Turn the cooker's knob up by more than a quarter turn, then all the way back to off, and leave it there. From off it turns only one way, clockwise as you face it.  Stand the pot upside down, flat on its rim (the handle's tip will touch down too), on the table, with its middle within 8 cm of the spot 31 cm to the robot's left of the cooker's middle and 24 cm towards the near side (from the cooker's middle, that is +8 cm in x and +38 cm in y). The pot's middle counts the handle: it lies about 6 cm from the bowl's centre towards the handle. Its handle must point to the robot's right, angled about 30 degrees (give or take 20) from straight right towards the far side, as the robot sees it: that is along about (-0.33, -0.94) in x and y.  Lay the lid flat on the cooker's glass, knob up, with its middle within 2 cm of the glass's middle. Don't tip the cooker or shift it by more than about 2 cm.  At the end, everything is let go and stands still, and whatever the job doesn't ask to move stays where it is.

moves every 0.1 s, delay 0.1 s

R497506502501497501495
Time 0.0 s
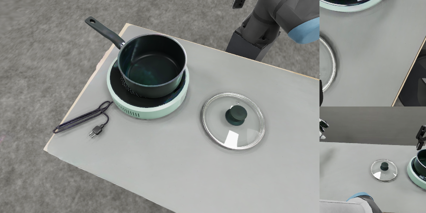C563 R542567357499600501499499600085

R495513504502494502495
R489528508503487505487
R486539512504482507491
R481551515506476509483
R480554517507474509491
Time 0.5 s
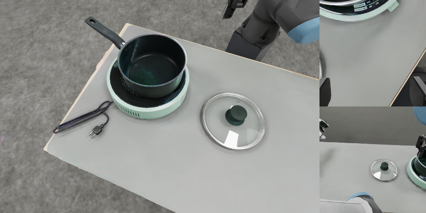C563 R537579360490599505479493597070

R479558517508473509483
R479558518507473509491
R479559518507473509483
R479558518507473509491
R481555516507475509487
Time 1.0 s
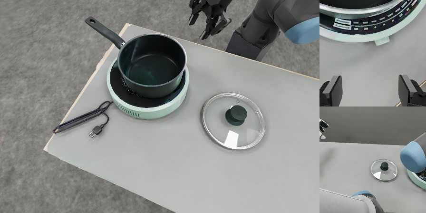C563 R527604368471595508443477579044

R483551515506477508494
R489538511505483506495
R493528508503488503500
R498514504502495501500
R500508503
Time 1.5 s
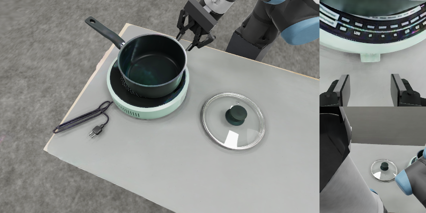C563 R520619372461592505428466560038

R502502501
R502502500
R502502500
R502502500
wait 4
R500503500501500501500
R499504499502500503500
R498510499505499505500
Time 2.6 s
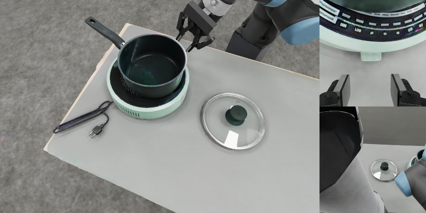C563 R521621373460591507428464560038

R497514498507499507500
R495519499509499509500
R493519499510500510500
R491519500511500510500
R491518500510500510500
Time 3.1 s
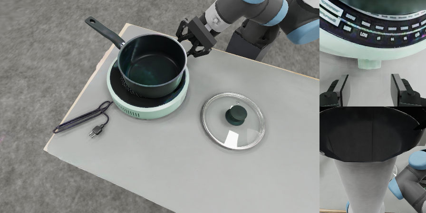C563 R518628372448583518434447553038

R492516501509500509500
R492513502507500509500
R494509502506500507500
R495507502504500505500
R496504501503500503500
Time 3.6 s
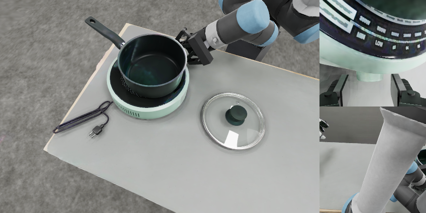C563 R515633373438574527441434547038

R497503500
R498501500
hold
hold
hold
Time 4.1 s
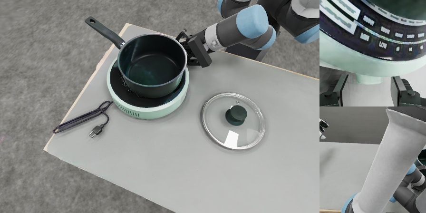C563 R514634373437572528442432546038

hold
R499500499500500501493
R499500499500500501493
R499500499500500501490
hold
R500499500500500500493
hold
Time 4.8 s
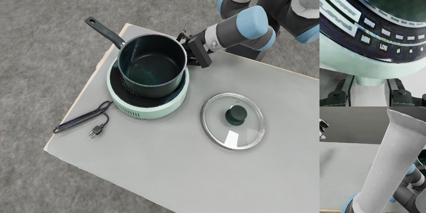C563 R514634373437572528443432546027

R500498500500500500488
R500498500500500500490
R500497500499500499475
R500496500498500497475
R500495500496500496475
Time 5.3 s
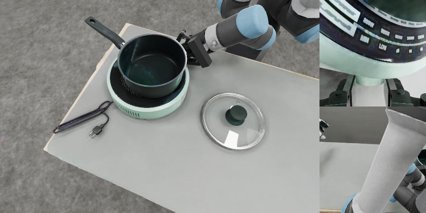C563 R514634373438573527442433546025

R500495500495500495490
R499496500494500493490
R499495501493500492490
R499496501492500490490
R499496501491500490490
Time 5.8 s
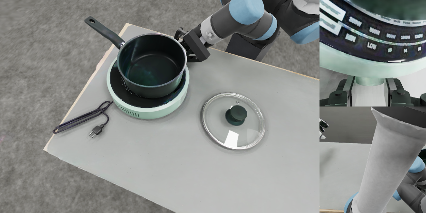C563 R515633373447583520434446552025

R499497500491500489490
R499497500491500489490
R499498500491501489490
R498498501491501489490
R498498501490500489490
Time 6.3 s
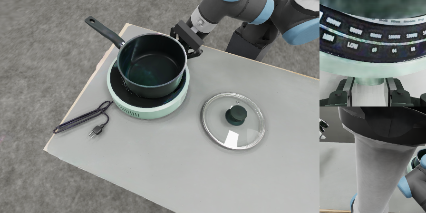C563 R515633373464593507426467559025

R498497501490500488490
R498497500490500488490
R498497500490500487490
R498498500489500487490
R498498500488500487490
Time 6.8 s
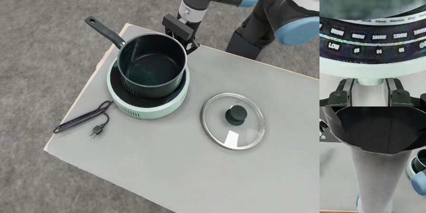C563 R515633373484598492422493562025

R498498500488500487490
R498497500488500487490
R498498500488500486490
R499499500488500485490
R498499500488500484490
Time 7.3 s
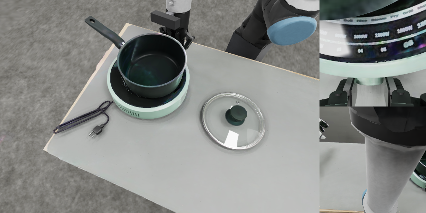C563 R515633373506596473423521561025

R499499500488500484490
R498499500487500484490
R499499500487500484490
R498499500486500484490
R499499500487500484490
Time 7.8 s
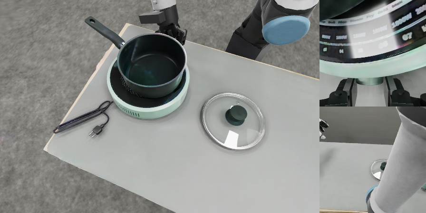C563 R515633373529584455433552553025

R499499500486500483490
R499499500486500483490
R499499500487501484490
R499500500488501485490
R499499499490501487490
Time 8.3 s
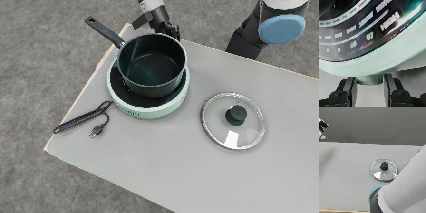C563 R515632373548564440449576540025

R499500500491500489490
R499499500494500493490
R499499500495500494490
R499499499497500497490
hold
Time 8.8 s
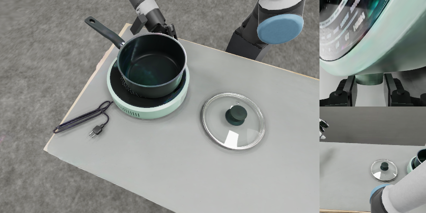C563 R515633373556551434459586532025

hold
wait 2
R499499500501501502490
R499499500503501503490
R499499500505501506490
R500499500506500508490
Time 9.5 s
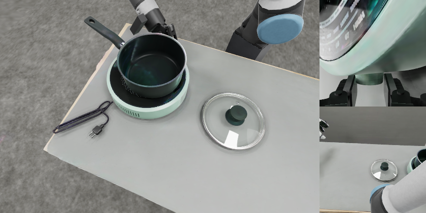C563 R515633373554554435457583535025

R500499499508500511490
R500499499510500512490
R500499499512500515490
R500499500513500516490
R500499500513500518490
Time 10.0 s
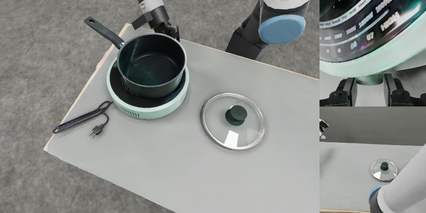C563 R515633373541573445442567546025

R500499500513500517490
R500499500513500518490
R500499500514500518490
R500499500514500518490
R500498500514500517490
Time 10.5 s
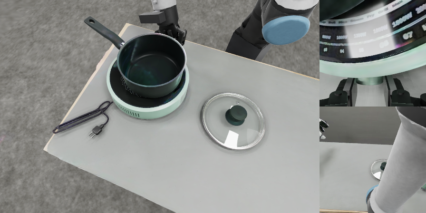C563 R514633373518591463428538558025

R500498500514500517490
R500499500514500518490
R500499500514500518490
R500499500513500518490
R500498500513500518490
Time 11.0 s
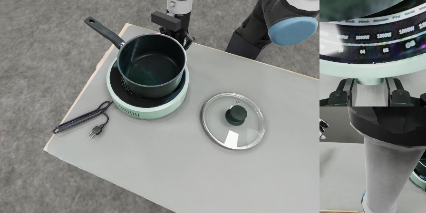C563 R514633373493598484422505562025

R500498500513500518490
R500498500513500517490
R500499500513500516490
R500499500513500516490
R499499500512500516490
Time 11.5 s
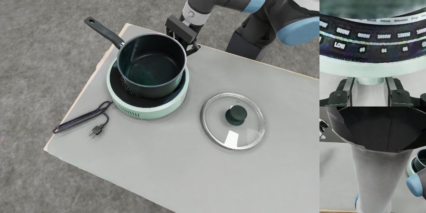C563 R514633373468595504424472559025

R499499500511500515490
R499499500511500515490
R500499500511501515490
R500498500511501515490
R500499500510500513490
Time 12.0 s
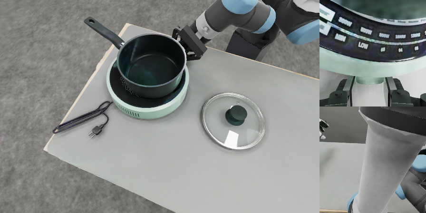C563 R514633373448583520434446552025

R499499500509500512490
R500500500507500510490
R500500500506500509490
R500500500505500507490
R500500500504500506490
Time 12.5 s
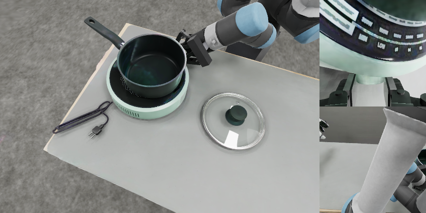C563 R514633373436572529443431545025

R500499500502500504514
R500499500501500502513
R500500500500500501513
R500500501500500500506
hold
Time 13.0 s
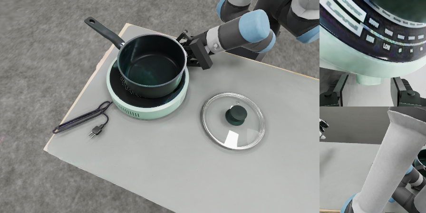C563 R514634373434569530445429544038

hold
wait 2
R500499500
R501499500499500499500
R501497499498500497500
R502497499497500496500
